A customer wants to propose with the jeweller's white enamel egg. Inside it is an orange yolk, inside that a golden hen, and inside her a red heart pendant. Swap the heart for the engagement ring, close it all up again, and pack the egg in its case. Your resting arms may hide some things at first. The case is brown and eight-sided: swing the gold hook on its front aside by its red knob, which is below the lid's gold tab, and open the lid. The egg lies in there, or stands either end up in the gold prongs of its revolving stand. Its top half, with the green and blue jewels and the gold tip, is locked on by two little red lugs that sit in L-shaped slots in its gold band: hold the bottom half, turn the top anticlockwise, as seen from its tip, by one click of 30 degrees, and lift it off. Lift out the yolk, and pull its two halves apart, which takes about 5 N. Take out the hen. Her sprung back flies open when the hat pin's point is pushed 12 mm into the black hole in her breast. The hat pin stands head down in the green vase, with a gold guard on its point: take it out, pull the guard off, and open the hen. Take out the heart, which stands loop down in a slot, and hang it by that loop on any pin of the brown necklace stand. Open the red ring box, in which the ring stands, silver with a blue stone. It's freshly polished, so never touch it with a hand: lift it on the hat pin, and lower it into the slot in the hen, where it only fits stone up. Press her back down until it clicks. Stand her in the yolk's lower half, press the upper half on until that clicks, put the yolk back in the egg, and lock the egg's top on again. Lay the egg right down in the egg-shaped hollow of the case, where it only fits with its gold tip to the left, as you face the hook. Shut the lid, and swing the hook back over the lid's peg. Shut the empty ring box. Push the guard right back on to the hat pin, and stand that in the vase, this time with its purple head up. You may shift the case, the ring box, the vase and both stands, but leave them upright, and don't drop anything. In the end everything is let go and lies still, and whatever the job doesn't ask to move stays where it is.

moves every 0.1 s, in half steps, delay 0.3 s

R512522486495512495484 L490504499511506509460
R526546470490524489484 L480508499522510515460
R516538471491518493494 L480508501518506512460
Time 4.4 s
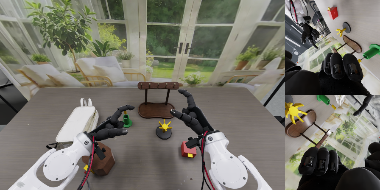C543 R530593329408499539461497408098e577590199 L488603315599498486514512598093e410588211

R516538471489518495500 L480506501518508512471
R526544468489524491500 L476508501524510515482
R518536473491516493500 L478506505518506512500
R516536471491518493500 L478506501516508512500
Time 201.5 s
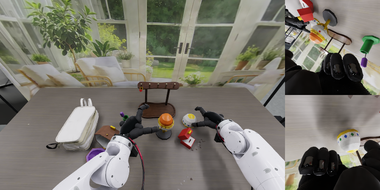C543 R577644349443578526458499409091e580585229 L507615328590536526473498596091e420591223

R490512503500498500500
R483522506
R481524507
R485518506
R489514506
R491514505
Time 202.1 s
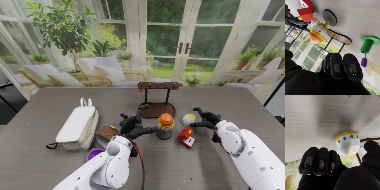C543 R575647350443578525459499409091e579585230 L507615328590536526473498596091e420591223

R490512503
R490512503
R490512503
R494510503
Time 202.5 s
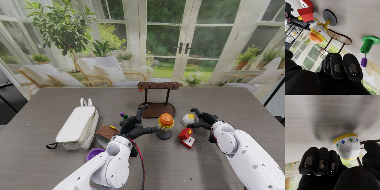C543 R573650351442578525459499409091e577585232 L507615328590536526473498596091e420591223

R496504503500500500460
R500500502500500500460
R500500500500500500460
R500502498500500498460
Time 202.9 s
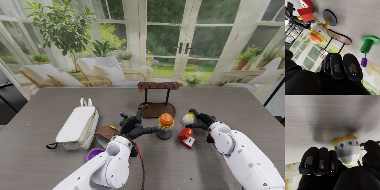C543 R571652352442578525459499409069e576585234 L507615328590536526473498596091e420591223

R500502498500500498460
R502502498500500500460
hold
hold
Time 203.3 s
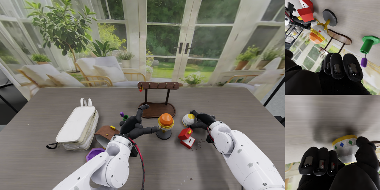C543 R571651352443578526459500409068e576585234 L507615328590536526473498596092e420591223

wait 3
R502476498498498500490 L513526508499498496500
R501448496498494500490 L527552516501494494500
R501432504502494500490 L533560518499494494500
R496426499502486500490 L533558518497496494500
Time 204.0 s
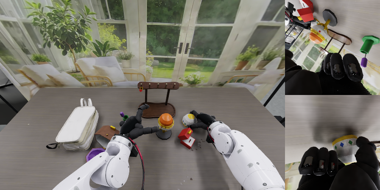C543 R571651351442578524460498409068e577585233 L507616328590534527473497596092e422591224

R488426488500478502490 L531556520497494494500
R490420485502476502490 L533560520497494494500
R495448493502486500490 L524536511
R487450494502486500490 L509514505
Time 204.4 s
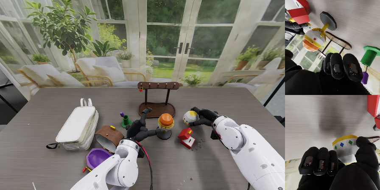C543 R570638349439578517469497405068e581585229 L513628332590531531468499595092e431593226

R472442486500480500490
R466426487502476500490
R477448493502484500490
R469454496502484500490
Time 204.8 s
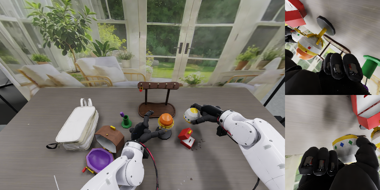C543 R566628346438578508481496402068e586583228 L515633334590530532467501594092e437593228

R454450492502478502490
R442440492504474501490
R463458497502484500490
R455466498504484499490
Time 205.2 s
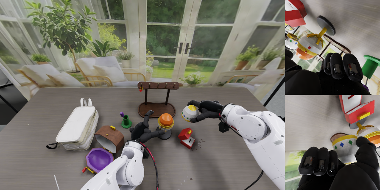C543 R560620343437577499495495400068e588581228 L515633334590529532467500594092e437593228

R441468496504478499490
R426464494504474501490
R447470499502482502490
R453480498504484501490
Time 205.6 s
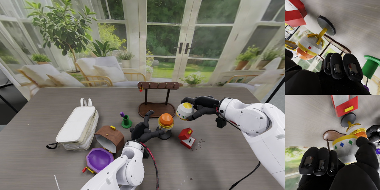C543 R550614341438578491509496400068e588581230 L516633334590529532467500594092e437593228

R453484498504484501490
R453488498504484501490
R462488499504488501490
R470490500504490501490
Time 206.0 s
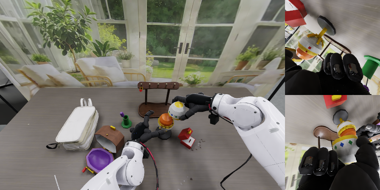C543 R541611340439578484521497402068e586580234 L516633334590529532467500594092e437593228

R478490501502492502490e503494510
R484496502502494502490
R492502503504496501490
R492508501504494501490
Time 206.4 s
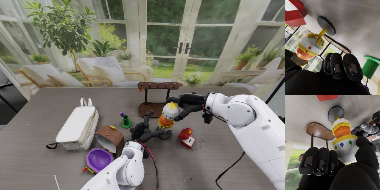C543 R535610339439577481528498404068e585580235 L516633334590529532467500594092e437593228

R490508501502494502490
R488508502502494502490
R490500503
R492496503
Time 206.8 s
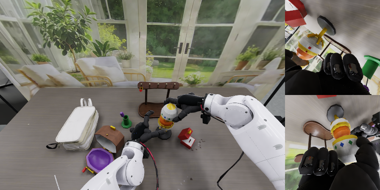C543 R534613339440577480532500405068e585580236 L516633334590529532467500594092e437593228

R495492505
R495492505
R497492505
R495492505
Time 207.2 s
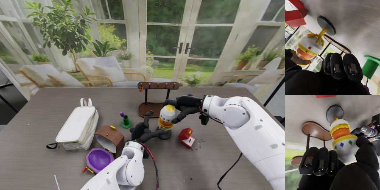C543 R533614339440577479533500406068e584580237 L516633334590529532467500594092e437593228

R496494503
hold
hold
hold
R498512502 L517506504
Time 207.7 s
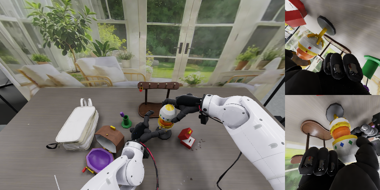C543 R532613339440577480533501406068e584580237 L516633334590529532467500594092e438593228

R499522504498500500490 L529510508502498500500
R500522500 L527506508
R500518500496500503490 L521506507
R502518500497500505490 L517506508
R502520500497500505490 L519506507
R502514500 L513506506
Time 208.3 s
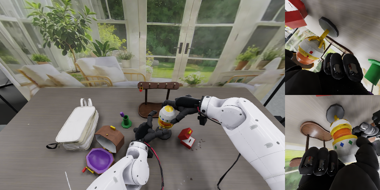C543 R532616340439576479533500406068e583580238 L520634335590529533466500594092e443592230

R502512500497500510490 L513504504
R504510499494500517490 L513504504
R508514501492502517490e506490511 L515504504
R508512503492502517490e508488513 L513504504
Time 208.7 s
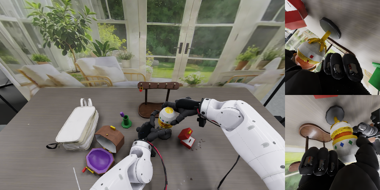C543 R532619339436573477534501406068e583580239 L523635336590529533466500594092e446591232

R508512501495500507490 L508502503500500500460
R506506501 L502500502500500500460
L498502500498500502460
L498504500498500502460
